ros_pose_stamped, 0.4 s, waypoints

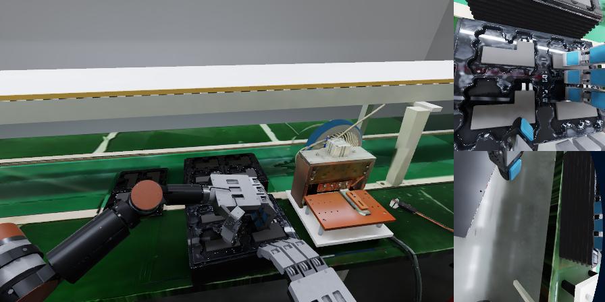R 364 -124 53, 18 13 -98, -96 25 -14, 141, tips -102 -33 150, -163 -200 128, -135 -219 125, -105 -236 123. L 539 -36 108, 14 21 -97, 75 -66 -4, 78, tips -103 55 141, -121 149 144, -91 163 142, -60 173 139. Base. Camera 119 0 611, 87 0 -50, 1 -100 0
right_pose: {position: {x: 0.3642, y: -0.1244, z: 0.0527}, orientation: {x: -0.611, y: 0.784, z: -0.002, w: 0.110}}
right_gripper: {position: 0.1414}
right_thumb: {thumb_x: -0.1017, thumb_y: -0.0333, thumb_z: 0.1496}
right_index: {index_x: -0.1633, index_y: -0.1997, index_z: 0.1275}
right_middle: {middle_x: -0.1347, middle_y: -0.2189, middle_z: 0.1247}
right_ring: {ring_x: -0.1050, ring_y: -0.2363, ring_z: 0.1230}
left_pose: {position: {x: 0.5393, y: -0.0359, z: 0.1084}, orientation: {x: -0.905, y: -0.405, z: -0.107, w: 0.068}}
left_gripper: {position: 0.0776}
left_thumb: {thumb_x: -0.1035, thumb_y: 0.0548, thumb_z: 0.1412}
left_index: {index_x: -0.1207, index_y: 0.1493, index_z: 0.1439}
left_middle: {middle_x: -0.0914, middle_y: 0.1631, middle_z: 0.1422}
left_ring: {ring_x: -0.0604, ring_y: 0.1730, ring_z: 0.1385}
base: {forward: 0.0000, left: 0.0000, turn_left: 0.000}

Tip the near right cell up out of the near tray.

right_pose: {position: {x: 0.3640, y: -0.1245, z: 0.0527}, orientation: {x: -0.611, y: 0.784, z: -0.003, w: 0.109}}
right_gripper: {position: 0.1415}
right_thumb: {thumb_x: -0.1015, thumb_y: -0.0337, thumb_z: 0.1495}
right_index: {index_x: -0.1638, index_y: -0.2004, index_z: 0.1270}
right_middle: {middle_x: -0.1347, middle_y: -0.2189, middle_z: 0.1248}
right_ring: {ring_x: -0.1052, ring_y: -0.2366, ring_z: 0.1228}
left_pose: {position: {x: 0.5393, y: -0.0358, z: 0.1065}, orientation: {x: -0.906, y: -0.405, z: -0.103, w: 0.066}}
left_gripper: {position: 0.0771}
left_thumb: {thumb_x: -0.1027, thumb_y: 0.0539, thumb_z: 0.1416}
left_index: {index_x: -0.1201, index_y: 0.1483, index_z: 0.1439}
left_middle: {middle_x: -0.0909, middle_y: 0.1623, middle_z: 0.1422}
left_ring: {ring_x: -0.0598, ring_y: 0.1720, ring_z: 0.1384}
base: {forward: -0.0005, left: -0.0003, turn_left: 0.002}
